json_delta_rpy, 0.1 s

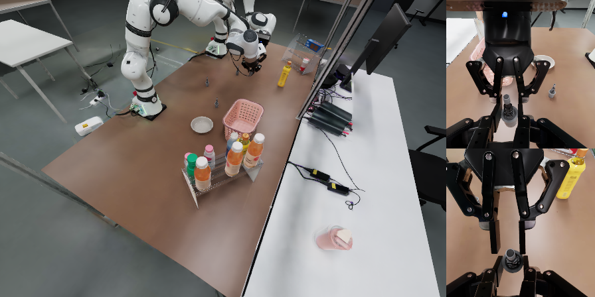R 531 -21 246, -4 57 -82, 100 6 0, 32. L 527 4 281, 5 -82 -57, -100 -7 0, 28. Camera 844 -1156 876, -22 55 -81, 88 46 7

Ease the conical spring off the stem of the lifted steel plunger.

{"right": {"grip": 0.00}}
